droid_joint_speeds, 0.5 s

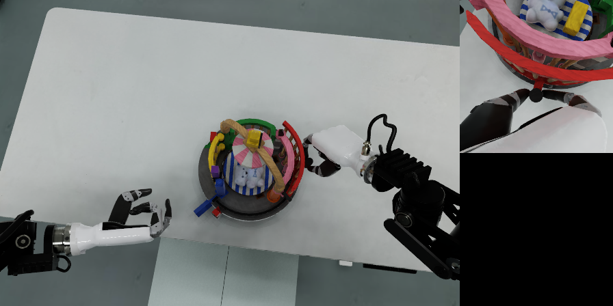R joints 51 -45 26 100 -89 25 -17, 396 -142 43, -19 47 -86, 92 39 1, 14, tips -25 138 199, -32 171 214, -39 127 163, -60 130 156, -82 134 150. L joints -9 64 -35 -108 -123 29 31, 286 161 94, 82 -31 -48, -42 -90 -13, 33, tips 28 113 189, 30 181 200, 37 127 148, 58 132 142, 80 136 135. Camera 184 -1 773, 29 4 -96, 9 -100 -1

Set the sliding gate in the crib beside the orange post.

[-0.01, 0.01, -0.01, -0.02, -0.02, -0.01, 0.01, 1.00, 0.000, 0.000, 0.000, 0.000, 0.000, 0.000, 0.000, 0.000, 0.000, 0.000, 0.000, 0.000, 0.000, 0.000, 0.000, 0.00, 0.00, 0.00, 0.00, 0.00, 0.00, 0.00, 0.59, 0.000, 0.000, 0.000, 0.000, 0.000, 0.000, 0.000, 0.000, 0.000, 0.000, 0.000, 0.000, 0.000, 0.000, 0.000]
